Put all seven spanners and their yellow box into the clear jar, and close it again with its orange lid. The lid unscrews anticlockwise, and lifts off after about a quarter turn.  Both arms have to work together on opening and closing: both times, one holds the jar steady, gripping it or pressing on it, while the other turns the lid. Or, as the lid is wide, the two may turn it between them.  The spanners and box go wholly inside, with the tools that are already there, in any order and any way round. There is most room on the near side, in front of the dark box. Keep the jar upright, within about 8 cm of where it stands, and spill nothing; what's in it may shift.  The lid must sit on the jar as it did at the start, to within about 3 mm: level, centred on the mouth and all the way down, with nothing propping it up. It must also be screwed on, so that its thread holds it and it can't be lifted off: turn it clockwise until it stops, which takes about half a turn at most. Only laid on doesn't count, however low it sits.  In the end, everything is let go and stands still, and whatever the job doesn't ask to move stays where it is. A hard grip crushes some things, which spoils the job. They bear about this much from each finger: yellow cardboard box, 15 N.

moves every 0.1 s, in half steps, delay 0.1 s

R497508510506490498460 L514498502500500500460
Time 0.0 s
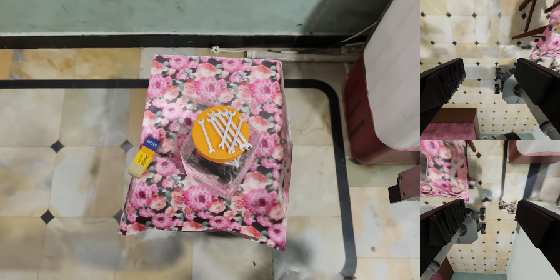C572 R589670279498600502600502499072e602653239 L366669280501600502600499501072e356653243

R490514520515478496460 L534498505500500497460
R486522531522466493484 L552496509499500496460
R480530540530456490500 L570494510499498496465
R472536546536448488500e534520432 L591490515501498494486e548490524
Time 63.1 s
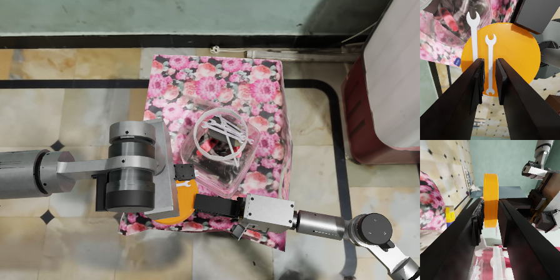C572 R489676276402502518498400501019e610662211 L476673284500600501515501401011e407605271

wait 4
L500500500500500500507
hold
L500496500
L500494500
L500482500
L500472500
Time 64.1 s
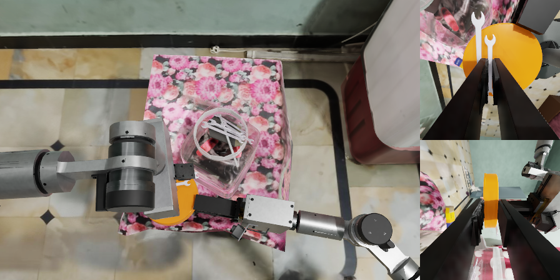C572 R489676276402502517498400501019e610662211 L475673284500600501515501401005e407605271

L501472502
L501478502
L501488502
hold
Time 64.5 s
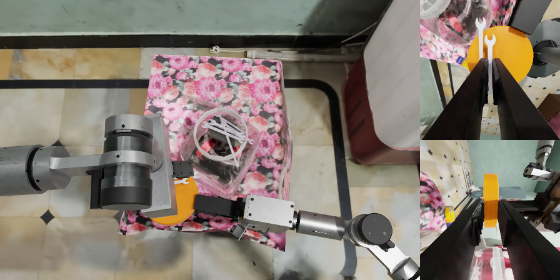C572 R489676276402502517498400501019e610662211 L475668285499600501515501401005e407603272

hold
hold
L513492510505500494500
L526484521510500487500
L547472543520500477500
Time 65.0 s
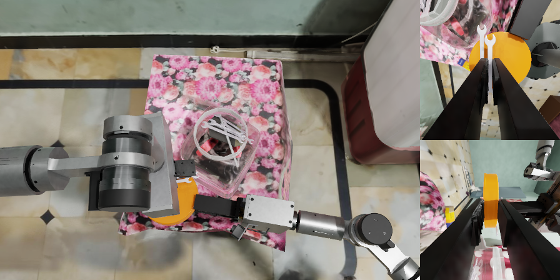C572 R489676276402502517498400501019e610662211 L477667285503600503515503401005e406602272

L565464561530498467500
L575476571532498463500
L582492576534500462500
L574514572532500469500
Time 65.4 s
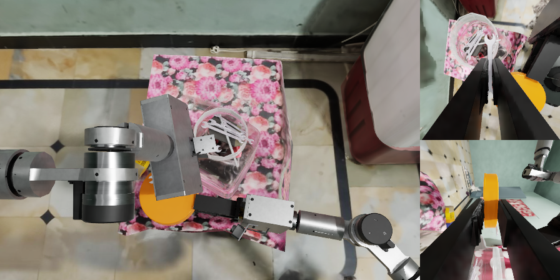C572 R489676276402502517498400501019e610662211 L493660299528593525519520404005e403604273

L563532565528500474500e499556486
L536544545518504484500e496556485
L511552524512508496500
L500550513511518504500
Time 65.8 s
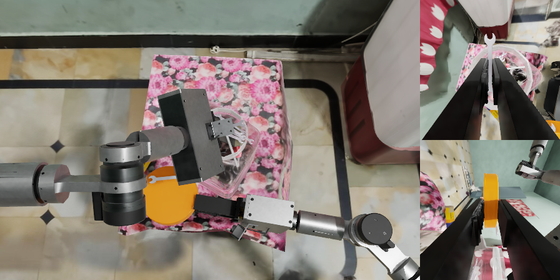C572 R489676276402502517498400501019e610662211 L503667312543581540522534408005e401613271

L492548506508526511500
L492540506507534520500
L494534505509544526500
L501528504508546531500
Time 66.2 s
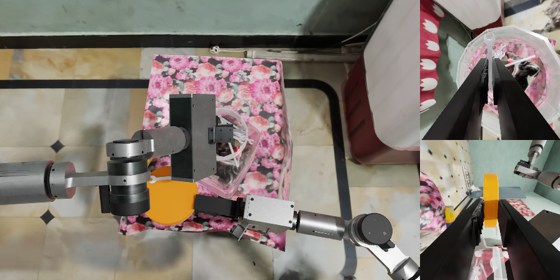C572 R489676276402502517498400501019e610662211 L503676313543583536495542409005e402614270

L503524508507542532500
L510518507508536527500
L513516508507530522500
L512512506505522516500
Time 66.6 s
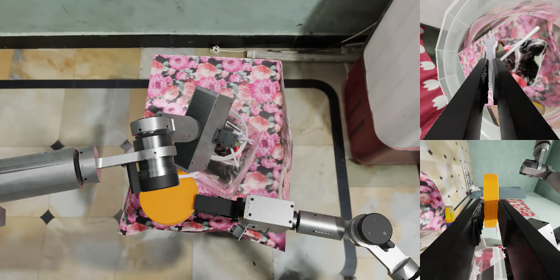C572 R489676276402502517498400501019e610662211 L504682315533590528459541419005e412609268

L512510506503514510500
L508506507501508504500
L505504504501504502500
hold
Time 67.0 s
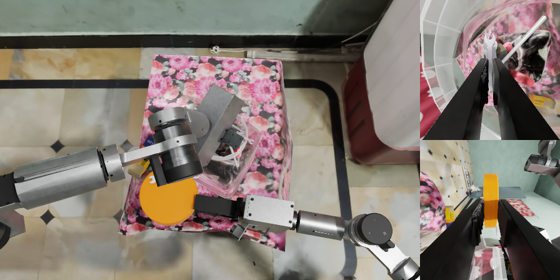C572 R489676276402502517498400501019e610662211 L505684316530592527448539424005e420608263

hold
hold
hold
L500500500498500501514
L500500500500500500507
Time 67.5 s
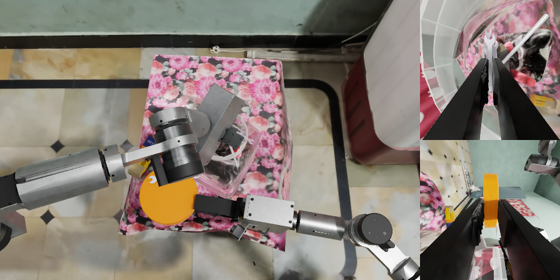C572 R489676276402502517498400501019e610662211 L505684316529592527448539424010e420608263

hold
hold
hold
hold
